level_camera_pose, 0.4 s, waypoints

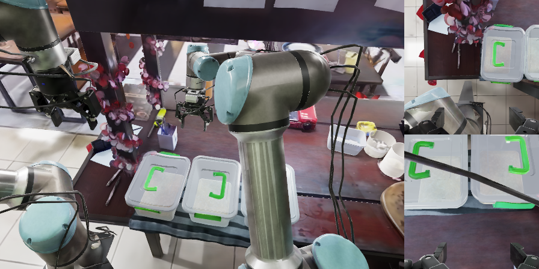R -33 709 772, -6 95 -31, -98 0 19, 85. L -311 434 484, 1 100 -1, 99 -1 -14, 87. Camera 899, 0 69 72, 100 0 0
R492677443494595469402500519085 L422609371501600499599499486087

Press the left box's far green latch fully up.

R492677444494595470402500519088
